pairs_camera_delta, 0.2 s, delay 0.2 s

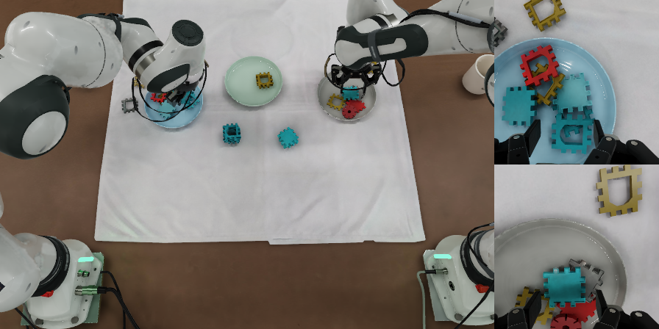R 329 -232 1135, 14 51 85, 98 5 -19, 65. L -194 -216 1137, -18 20 96, 64 -72 27, 64. Camera 1031, -2 -34 -94

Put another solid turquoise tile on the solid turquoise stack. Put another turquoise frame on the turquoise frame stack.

R: position x=-2 y=-1 z=+19 rotation rx=+0.1 ry=-0.1 rz=-0.1 grip=+1 | L: position x=+5 y=+4 z=+18 rotation rx=-0.9 ry=+0.8 rz=+0.8 grip=+1
